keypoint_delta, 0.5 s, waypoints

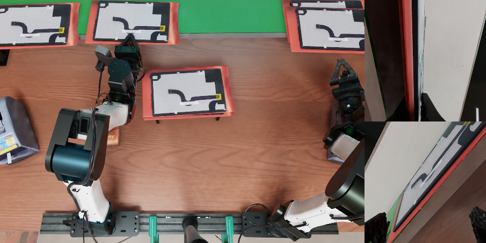R 468 689 398, 3 2 100, 63 77 -4, 75. L -153 707 516, 3 2 100, 0 -100 2, 7. Camera 910, 0 94 33, 100 0 0

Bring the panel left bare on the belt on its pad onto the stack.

R500500500503504500497496500 L509460487500508499500493499
